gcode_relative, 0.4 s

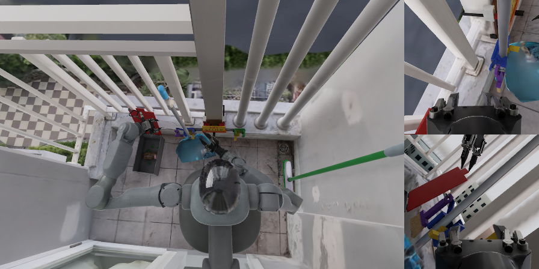R 374 115 394, 65 76 -7, 51 -36 78, 62. L 430 385 453, 42 -30 -86, -88 -37 -30, 45. Camera -11 6 1834, 26 7 -96, 4 -100 -7

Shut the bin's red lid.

T1 G91 G1 X9.8 Y-31.5 Z15.4 A6.6 B6.0 C-5.6 S61.8
T2 G91 G1 X20.4 Y46.2 Z10.3 A8.3 B-1.7 C-6.5 S43.6
